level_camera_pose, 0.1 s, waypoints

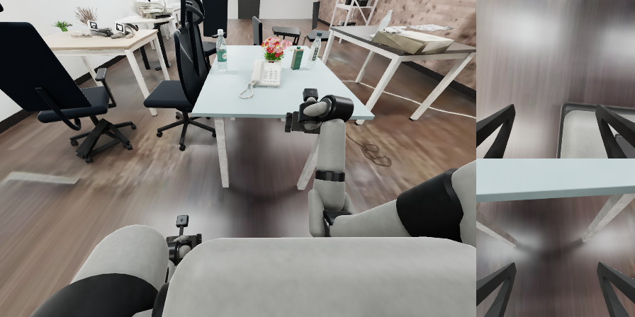R 235 378 533, 6 71 70, 100 1 -9, 89. L -217 765 240, -4 91 42, 100 0 9, 89. Base. Camera 402, 0 72 69, 100 0 0
R559595383506571570600501491089 L446691310496591542600500509089 B500500500

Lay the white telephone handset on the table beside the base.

R557591384 L446692310495591541600501509089
